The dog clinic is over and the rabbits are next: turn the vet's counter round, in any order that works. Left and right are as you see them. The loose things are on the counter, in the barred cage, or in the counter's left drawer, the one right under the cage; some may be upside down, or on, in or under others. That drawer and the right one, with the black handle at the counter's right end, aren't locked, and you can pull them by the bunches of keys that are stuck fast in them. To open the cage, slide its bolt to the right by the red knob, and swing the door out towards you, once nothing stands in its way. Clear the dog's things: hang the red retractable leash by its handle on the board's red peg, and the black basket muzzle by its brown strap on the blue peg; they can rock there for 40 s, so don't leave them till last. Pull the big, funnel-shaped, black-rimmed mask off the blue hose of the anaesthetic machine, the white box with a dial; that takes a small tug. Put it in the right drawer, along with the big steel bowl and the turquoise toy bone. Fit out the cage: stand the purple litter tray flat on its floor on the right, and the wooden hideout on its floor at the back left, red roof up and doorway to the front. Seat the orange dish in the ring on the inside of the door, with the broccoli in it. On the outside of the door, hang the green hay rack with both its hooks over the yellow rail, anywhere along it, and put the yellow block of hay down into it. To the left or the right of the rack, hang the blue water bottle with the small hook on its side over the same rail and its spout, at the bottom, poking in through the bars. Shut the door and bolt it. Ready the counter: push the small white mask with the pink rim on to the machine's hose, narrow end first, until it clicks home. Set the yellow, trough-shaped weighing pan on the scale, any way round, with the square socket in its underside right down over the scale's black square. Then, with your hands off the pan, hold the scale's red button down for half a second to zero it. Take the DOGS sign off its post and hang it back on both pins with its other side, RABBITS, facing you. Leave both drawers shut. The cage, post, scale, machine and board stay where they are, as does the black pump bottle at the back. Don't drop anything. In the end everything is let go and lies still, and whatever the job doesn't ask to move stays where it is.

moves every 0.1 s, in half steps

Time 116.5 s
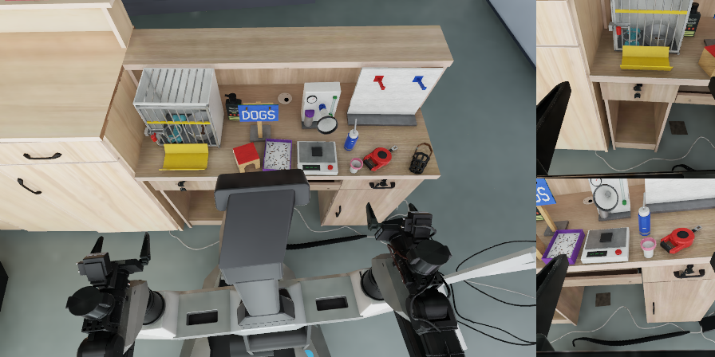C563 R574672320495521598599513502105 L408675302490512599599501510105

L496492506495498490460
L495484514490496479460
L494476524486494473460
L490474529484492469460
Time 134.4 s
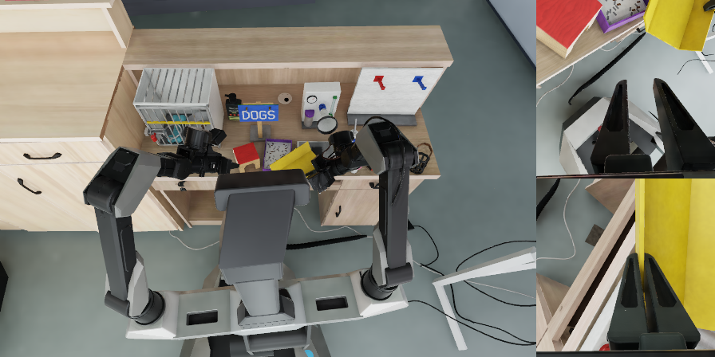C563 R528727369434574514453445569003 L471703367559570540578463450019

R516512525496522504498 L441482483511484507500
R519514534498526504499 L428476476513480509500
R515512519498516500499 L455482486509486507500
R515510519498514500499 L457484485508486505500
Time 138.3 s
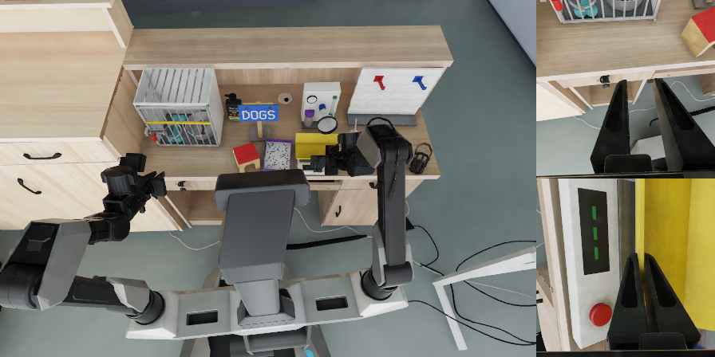C563 R541734391451570551503442582003 L419684350510555583600496491019

R502504500
R502506500
R500508500
R500506502
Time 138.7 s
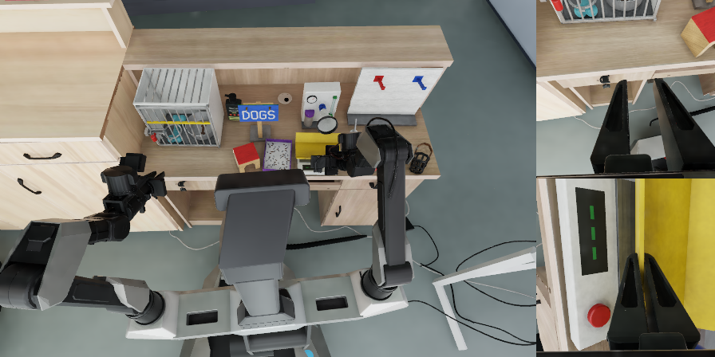C563 R541734391450569552504441581003 L419684350510555583600496491019

R500506502
R500506502
R502508502
R502506502
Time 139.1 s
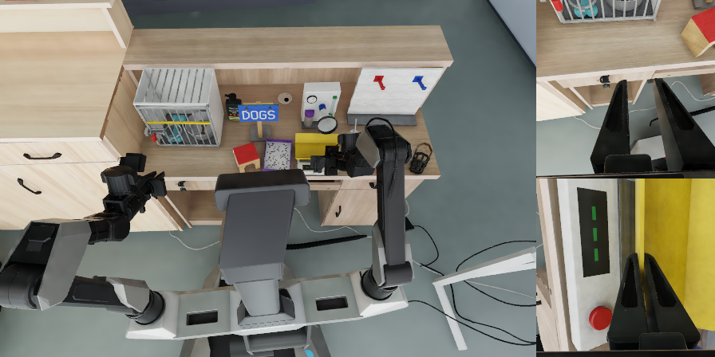C563 R541735391450569552503442581003 L419684350510555583600496491019

hold
hold
hold
R502502500500500498514
R502502500500500500514
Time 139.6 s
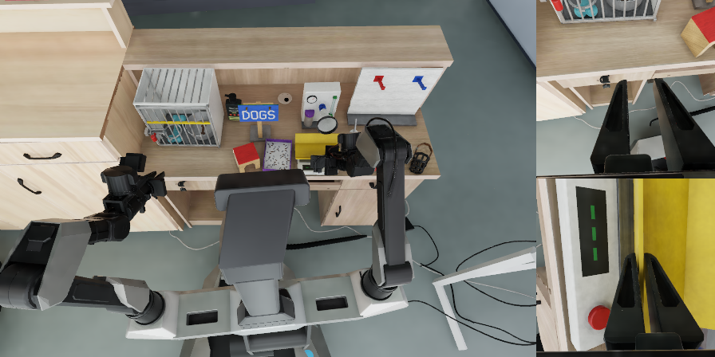C563 R541735392451570552504442581010 L419684350510555583600496491019

R500502500500500500510
hold
hold
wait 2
R513480485
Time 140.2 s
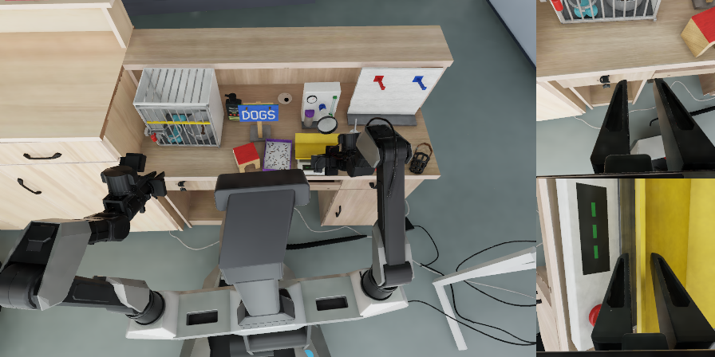C563 R541735391451570552503442581015 L419684350510555583600496491019

R528460470
R545446467498498496500
R556442472496498494500
R565458489493494487540
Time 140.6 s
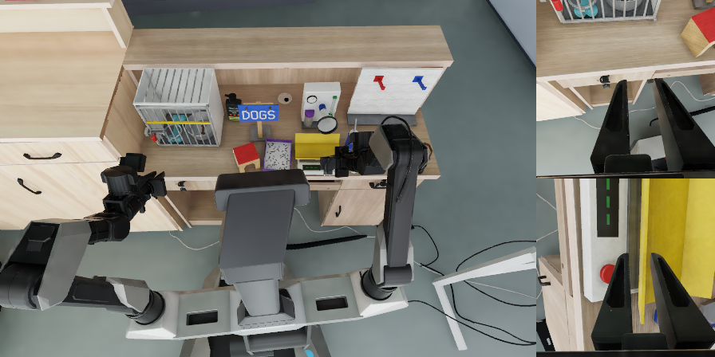C563 R549728385452574547498445584023 L419684350510555583600496491019

R570474504489490481540
R569486518488488479540
R571494520484488477540
R574500522482488474529
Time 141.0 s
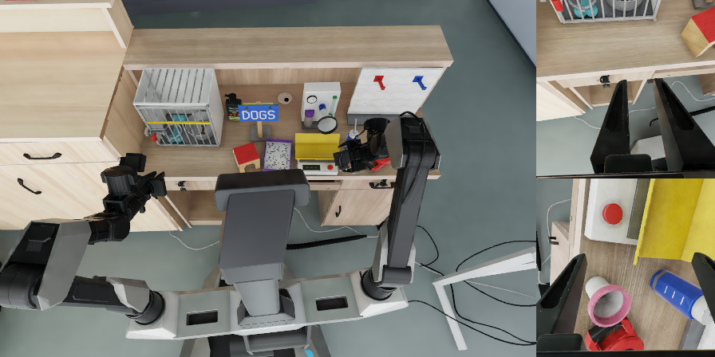C563 R562726386460585534480456588083 L419684350510555583600496491019

R575506520482486474512
R575510518480486474500
R575510518480486472500
R575510518480486472500
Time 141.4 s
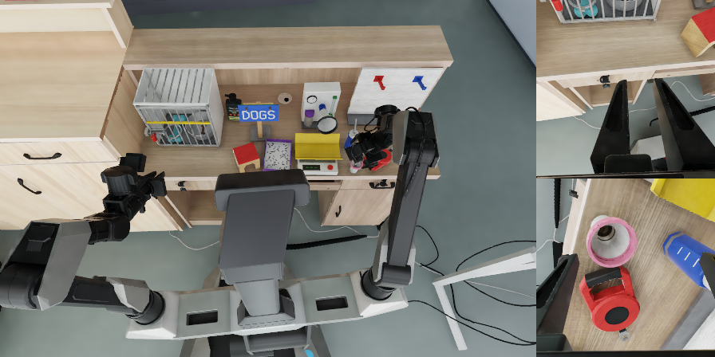C563 R576726390476595518462473589089 L419684350510555583600496491019

R571512516480486476500
R545512512487492487500
R537512509489494487500
R538510503487492485500
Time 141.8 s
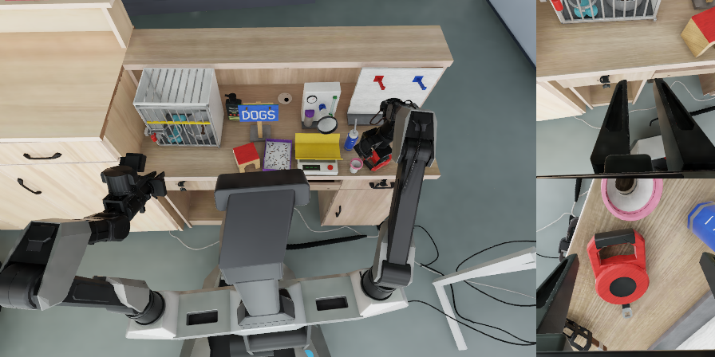C563 R586727392487599508453487587089 L419684350510555583600496491019

R535508509491492487500
R534508507491494489500
R520508502494498496500
R516508501494498496500
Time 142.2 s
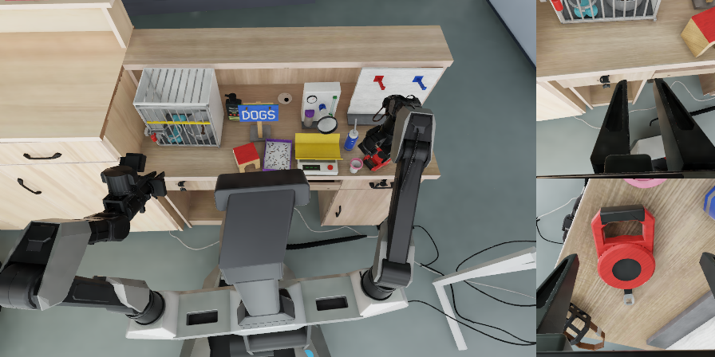C563 R591728393493600503449494586089 L419684350510555583600496491019

R516504501495496494500
R518504503495496494500
R516506501494496496500
R518506501494496496500
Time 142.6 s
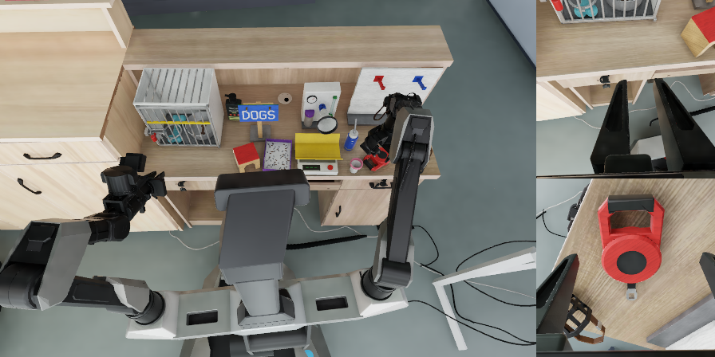C563 R594728394497600499446499584089 L419684350510555583600496491019

R518506501495498494500
R512506501
R504504498
R502502496
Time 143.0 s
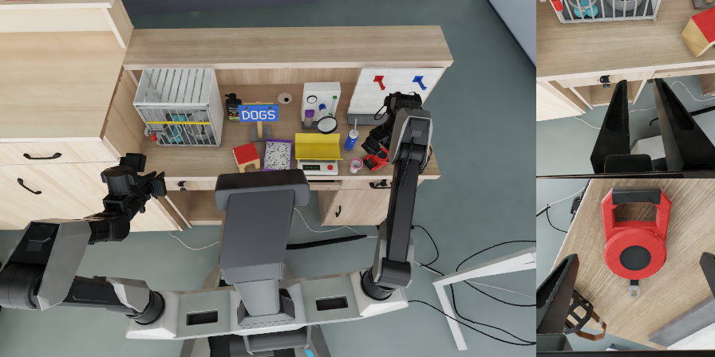C563 R596729394499600498446501584089 L419684350510555583600496491019

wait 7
R500530500
R498558500
R496578496
R495576492
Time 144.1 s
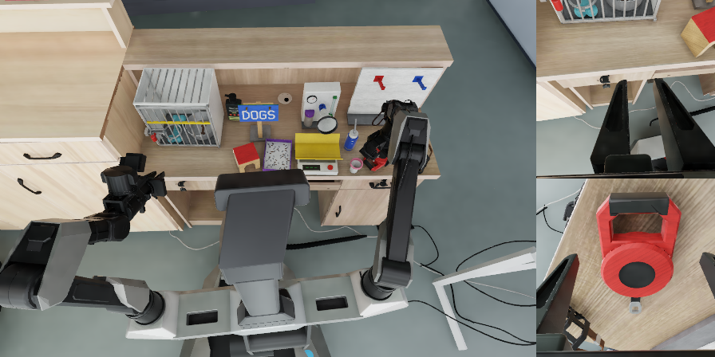C563 R596738394499600498446501584089 L419684350510555583600496491019

R496554494
R496544496
R498540500
R498528498
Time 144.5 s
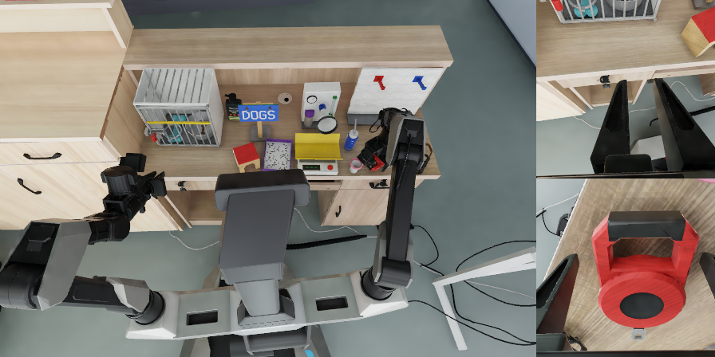C563 R596746394499600498446501584089 L419684350510555583600496491019

R496516498500498500460
R496506500500498500460
R498502502502500500460
R498500502502500500460
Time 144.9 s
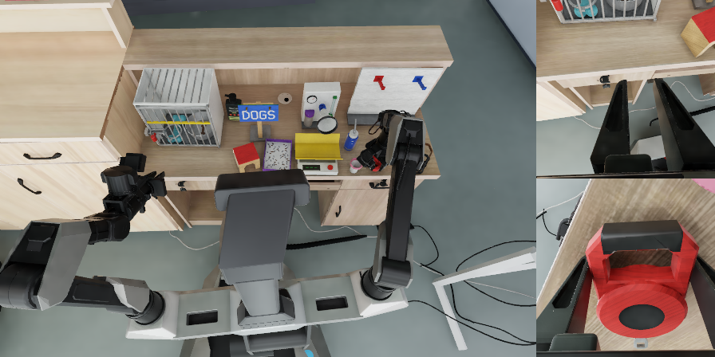C563 R596748393499600498446502584066 L419684350510555583600496491019

R496500502500500500460
R498500502500500502460
R496476502
R498450500
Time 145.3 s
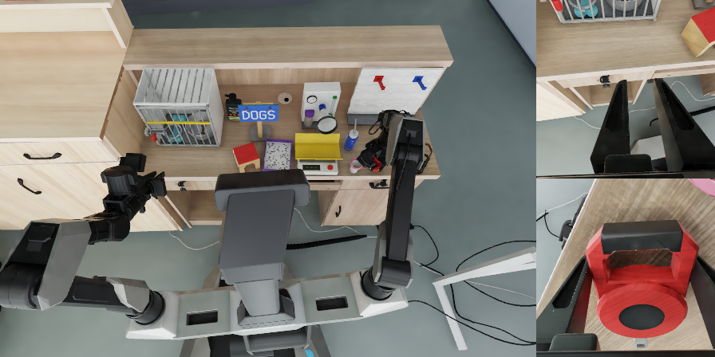C563 R596746392499600496446503584066 L419684350510555583600496491019

R500458502
R501474510
R502490506
R500496502
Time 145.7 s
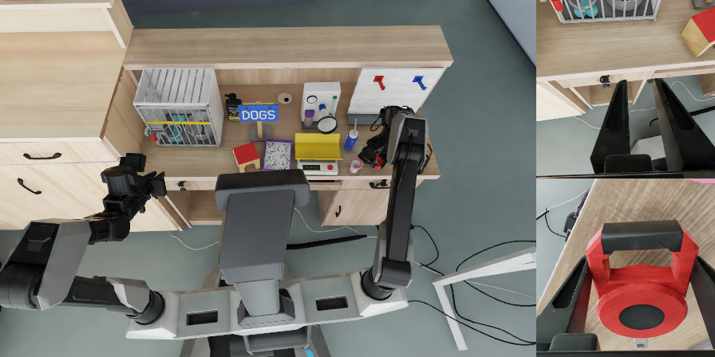C563 R596742393499600497446502584066 L419684350510555583600496491019

hold
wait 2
R499490508505508506490
R499482514509516515490
R503474518512524521490
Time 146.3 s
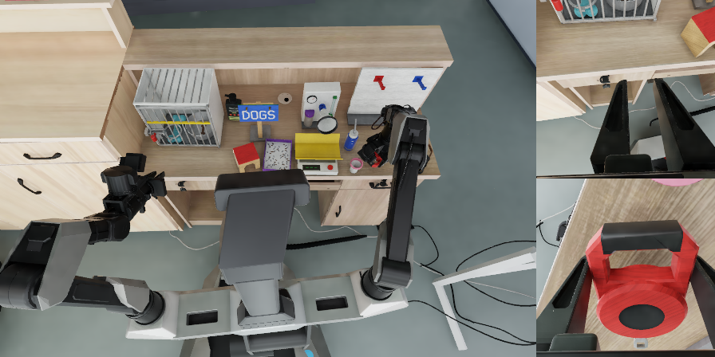C563 R594741394490600501451495587066 L419684350510555583600496491019

R508472521514528523490
R508470523514528523490
R508470523514528523490
R506472523514528523490
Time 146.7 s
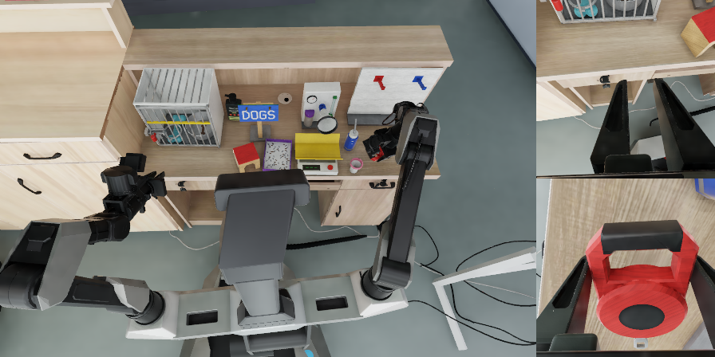C563 R594735399474596513472479594066 L419684350510555583600496491019

R508470523516528521490
R506470521514528523490
R504468520514528523490
R506470523516528523490
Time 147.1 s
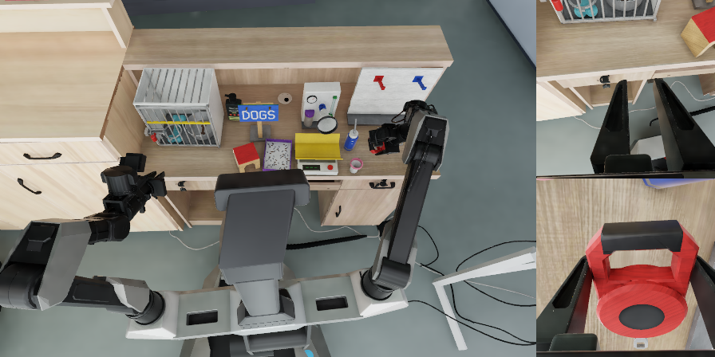C563 R594729404462588529496467594066 L419684350510555583600496491019

R504470520514526523490
R507470519514526523490
R504470520516526523490
R505470518514528523490
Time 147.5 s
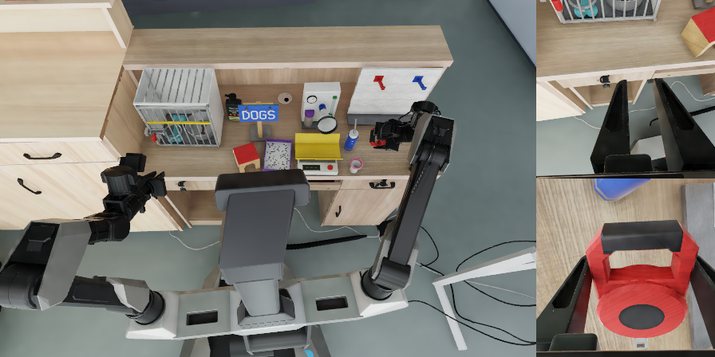C563 R594724408454577545520460589066 L419684350510555583600496491019

R505468518514528525490
R504468520516526523490
R505468518516526523490
R503470518514526523490
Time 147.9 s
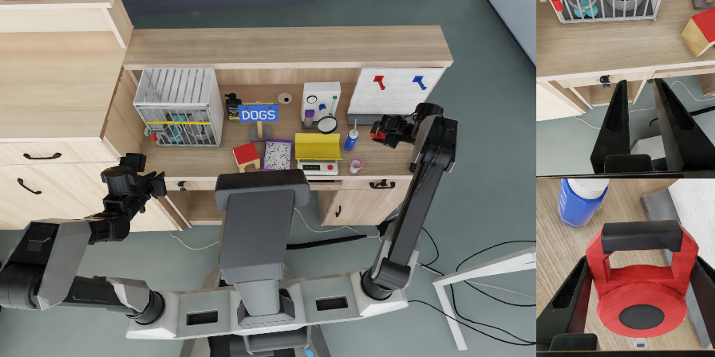C563 R595719413452563561545458578066 L419684350510555583600496491019

R503470518514526523490
R501470518516524523490
R501470518516524523490
R501472518514526523490
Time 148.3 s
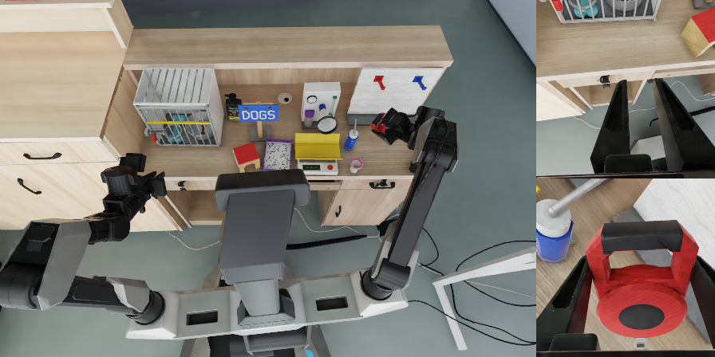C563 R596713417455547576567461563066 L419684350510555583600496491019

R499472518514526523490
R499474518514524523490
R495474518514524523490
R496478520514526523490
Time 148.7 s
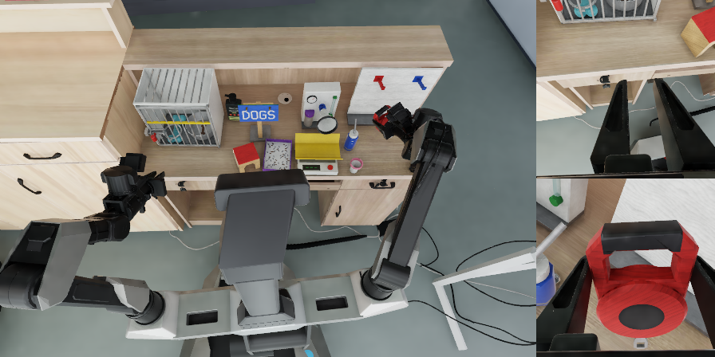C563 R597707420463534587582468547066 L419684350510555583600496491019

R495480518514524525490
R495480518514524525490
R496480520514526523490
R494480520514524523490
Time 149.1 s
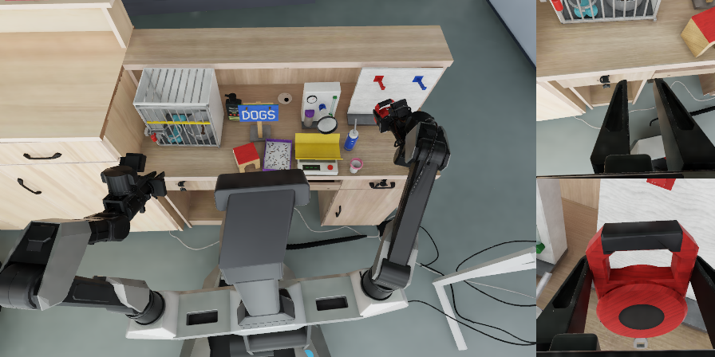C563 R597701425478517596595482525066 L419684350510555583600496491019

R492480519514524523490
R492480519514524525490
R490476519514524525490
R493478517514522523490
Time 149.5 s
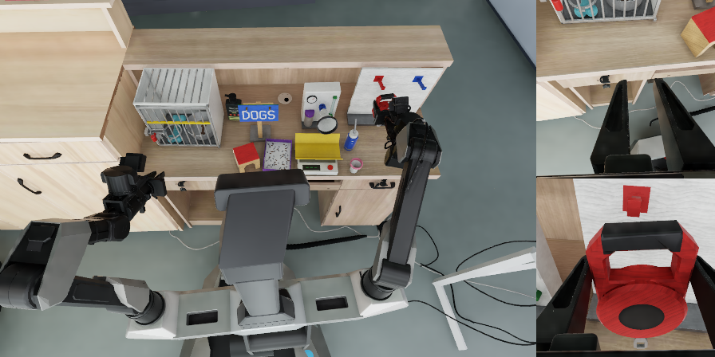C563 R598697428495506600600498505066 L419684350510555583600496491019

R493478517512520521490
R493486511509512511490
R492492505
R498496502
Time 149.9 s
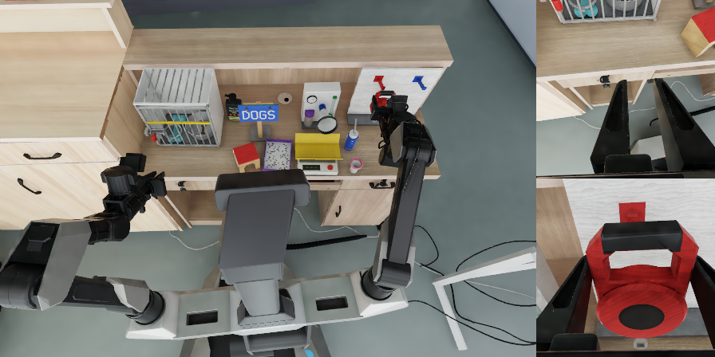C563 R597695430502502600600505498066 L419684350510555583600496491019

hold
R500496502
hold
hold
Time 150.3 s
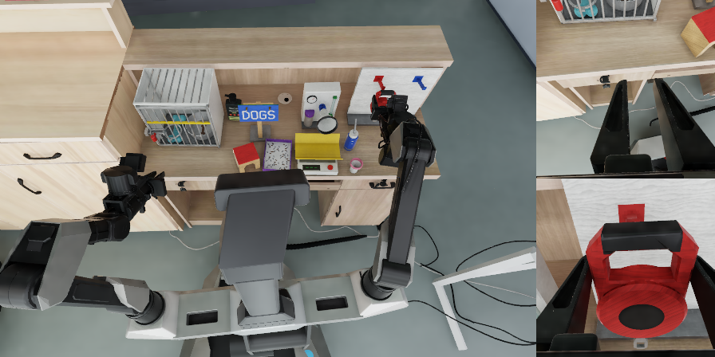C563 R597695430502501600600505498066 L419684350510555583600496491019

hold
R499498516
R498496530500498502490
R497496538
R499498540
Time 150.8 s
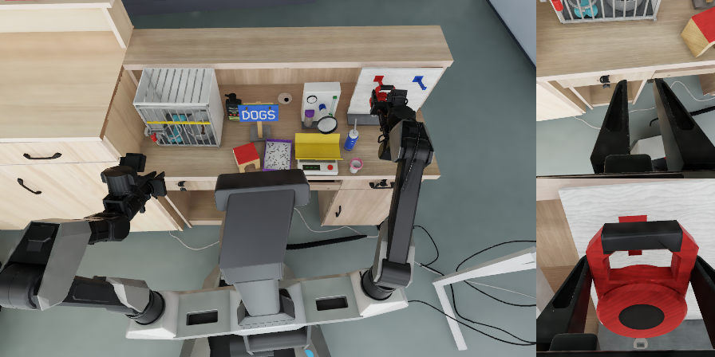C563 R597694434502501600600506498066 L419684350510555583600496491019

R497500540
R497504538
R499510538
R499514536
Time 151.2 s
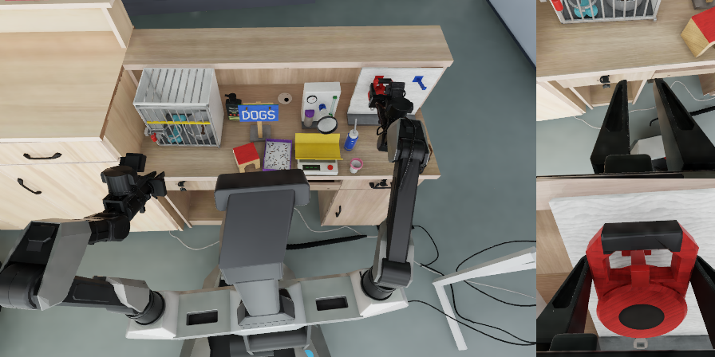C563 R597694443502501600600506498066 L419684350510555583600496491019

R500512524
R498512520
R500512520
R501514518
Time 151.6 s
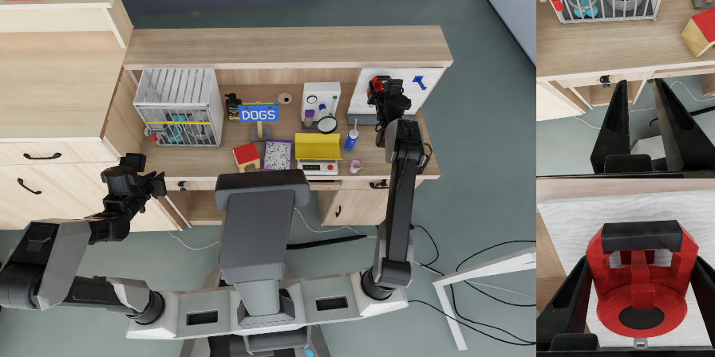C563 R597695447501501600600506499066 L419684350510555583600496491019

R501512514
R499514510
R499516508
R499518508
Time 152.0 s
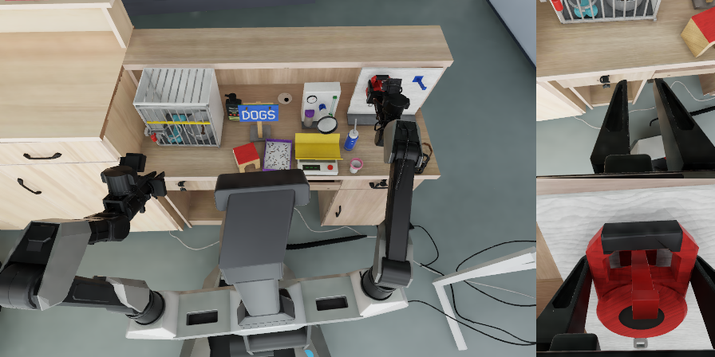C563 R597697449501500600600506499066 L419684350510555583600496491019

R501520508
R500514506
R500510502
R500504500
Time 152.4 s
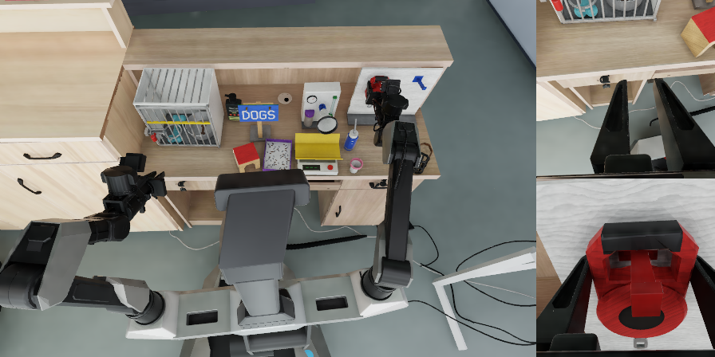C563 R597699450501501600600506498066 L419684350510555583600496491019

hold
hold
R500502500500498498516
R500502500500498500516
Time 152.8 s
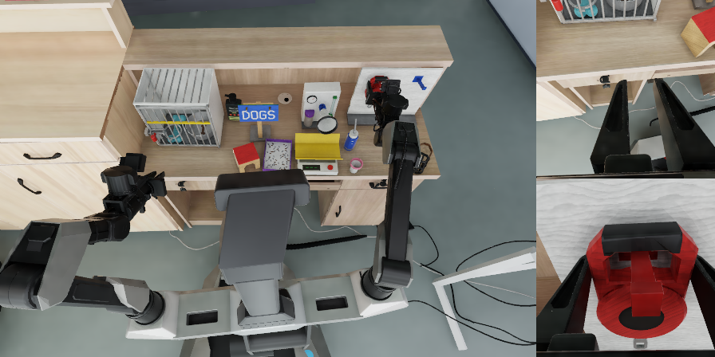C563 R597699450501501600600506499073 L419684350510555583600496491019

R500500500500500500513
hold
hold
hold
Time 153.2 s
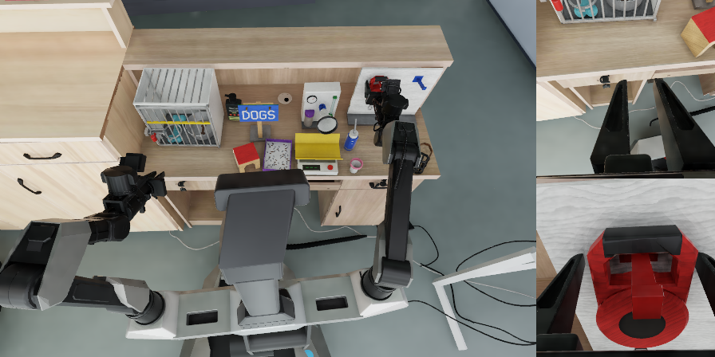C563 R597698450501500600600506499081 L419684350510555583600496491019

hold
R502502476
R502502454
R503502436496500500500
